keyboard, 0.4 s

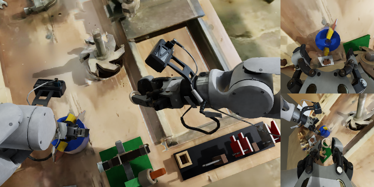R -4 584 194, -88 47 10, 35 48 80, 32. L -205 697 128, 1 99 15, 100 0 -6, 119. Camera 798, 0 95 32, 100 0 0

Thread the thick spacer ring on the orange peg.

R> d26 f4 s40 k1 q1 j7 x5
